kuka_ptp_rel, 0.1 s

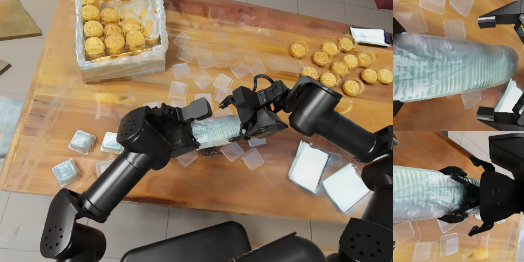R joints -46 -64 45 -116 -36 47 58, 445 -187 167, 12 63 -76, 98 -18 0, 105. L joints -61 15 -65 -90 16 51 -63, 459 -112 123, -11 -63 -77, -98 17 0, 60. Camera 204 145 990, 28 -28 -92, -39 -91 16

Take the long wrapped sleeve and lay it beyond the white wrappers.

R: PTP_REL {A1 0.37, A2 0.43, A3 0.24, A4 0.26, A5 0.46, A6 -0.38, A7 -0.60}
L: GRIP(20.4)
